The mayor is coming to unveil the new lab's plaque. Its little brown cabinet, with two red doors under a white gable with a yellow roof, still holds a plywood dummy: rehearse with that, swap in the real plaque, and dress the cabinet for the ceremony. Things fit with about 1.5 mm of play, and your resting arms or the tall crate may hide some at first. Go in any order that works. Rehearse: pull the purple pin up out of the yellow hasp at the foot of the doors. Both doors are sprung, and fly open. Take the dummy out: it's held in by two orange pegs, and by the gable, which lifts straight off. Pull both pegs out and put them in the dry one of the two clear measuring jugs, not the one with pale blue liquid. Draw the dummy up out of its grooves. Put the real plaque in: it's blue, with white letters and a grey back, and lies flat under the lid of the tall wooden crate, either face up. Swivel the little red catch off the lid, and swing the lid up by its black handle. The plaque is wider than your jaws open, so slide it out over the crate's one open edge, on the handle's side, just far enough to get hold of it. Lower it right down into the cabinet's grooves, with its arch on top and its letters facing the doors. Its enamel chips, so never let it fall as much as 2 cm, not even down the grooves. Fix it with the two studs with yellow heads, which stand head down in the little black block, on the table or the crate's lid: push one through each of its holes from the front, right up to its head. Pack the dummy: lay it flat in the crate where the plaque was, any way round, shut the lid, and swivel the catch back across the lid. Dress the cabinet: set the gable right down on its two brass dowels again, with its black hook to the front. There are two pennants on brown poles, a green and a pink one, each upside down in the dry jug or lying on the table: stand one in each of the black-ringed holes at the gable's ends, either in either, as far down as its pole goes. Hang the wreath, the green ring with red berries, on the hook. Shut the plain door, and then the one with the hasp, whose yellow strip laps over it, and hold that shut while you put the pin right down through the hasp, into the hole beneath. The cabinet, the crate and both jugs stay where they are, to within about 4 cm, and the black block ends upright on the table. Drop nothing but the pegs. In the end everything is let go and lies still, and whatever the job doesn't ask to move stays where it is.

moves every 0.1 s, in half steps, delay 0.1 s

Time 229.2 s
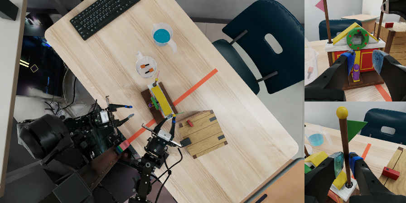C586 R517716252548514586587499451007e481700155 L479729256596489525525498403025e393694238

R500514500
R500518500
R500522498
R500514500
R500512500
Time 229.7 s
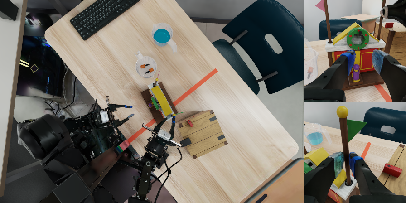C586 R518719252549514586587499451007e481700155 L479729256596489525525498403025e393694238

R500516500
R500514500
R500514500
R500514500
R500512500
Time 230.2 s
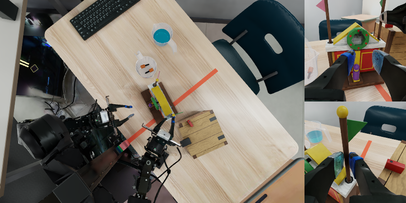C586 R517722252548514586587499451007e480700156 L479729256596489525525498403025e393694238

R500514500
R502516500
R502514500
R500508500
hold
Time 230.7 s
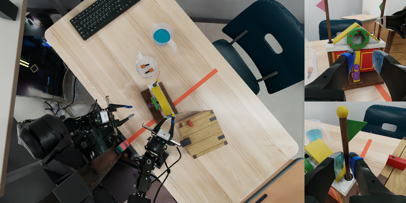C586 R517724252548514587587499451007e480701157 L479729256596489525525498403025e393694238

R500504500
R500504500
R500504500
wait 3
R500504500498500502520 L500500500502500500540
R500504500498500502520 L500500500500500500540
R500500500500500500514 L500502500500500500530
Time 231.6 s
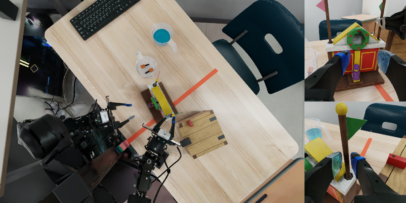C586 R518725252548515586587500451018e480701157 L479729256596489525525498403049e393694238

R500494502 L500500500500500500511
R498494502
R500496500
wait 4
R490496482
R481492465
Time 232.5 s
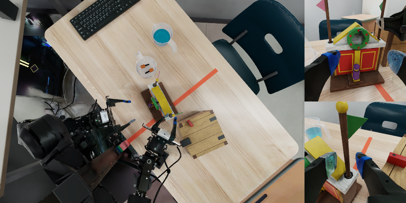C586 R517725252548515586587500451026e480700156 L479730256596490525525498403069e393694238

R477494458498500500540
R480490463500500500540
R486486468502502500529
R494492479500502500511
R497490486
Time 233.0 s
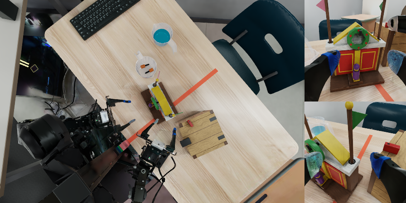C586 R511723244547515587588501452069e477697148 L479730256596490525525498403069e393694238

R498488488
R495490487
R497490486
R500490488
R498490488
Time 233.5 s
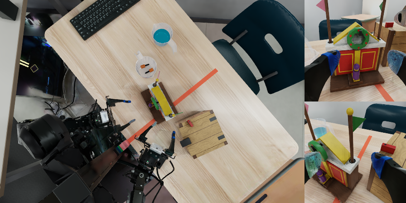C586 R510720241548515587588501452070e477695145 L479730256596490525525498403069e393694238

R498492488
R498498492
R504500497
R504502497
R504502497
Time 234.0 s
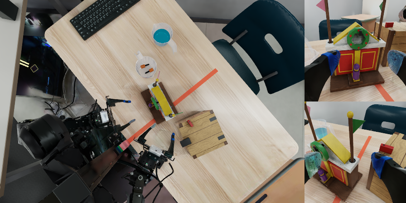C586 R510719240548515587587501452070e477694144 L479730256596490525525498403069e393694238

R504502497
R504502497
hold
hold
hold
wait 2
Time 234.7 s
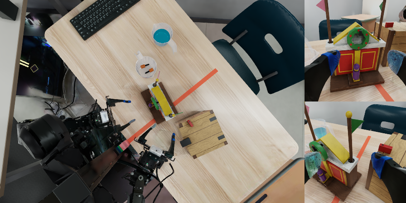C586 R510719240548515586587501451070e477693144 L479730256596490525525498403069e393694238

hold
hold
hold
hold
hold
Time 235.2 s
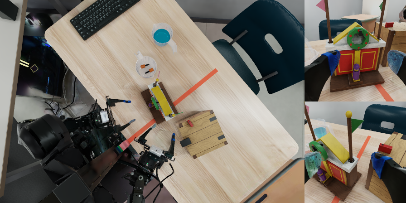C586 R510719239548515586587501451070e477693144 L479730256596490525525498403069e393694238

hold
hold
hold
hold
hold
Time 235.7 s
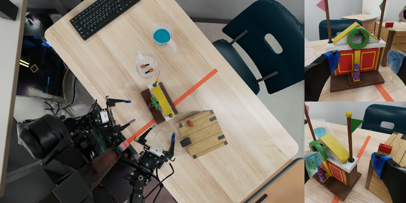C586 R510719239548515586587501451070e477693144 L479730256596490525525498403069e393694238

done
